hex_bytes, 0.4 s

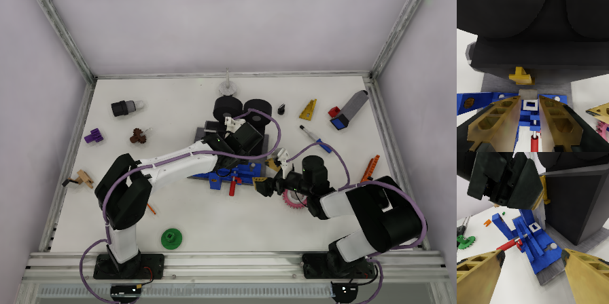R 88 878 429, -82 32 47, 55 25 80, 79. L -1 848 496, 5 79 61, 99 3 -12, 25. Camera 966, -2 87 49, 100 2 0

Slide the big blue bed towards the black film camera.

8008008008008008002327607E088881E7CA81BFFF
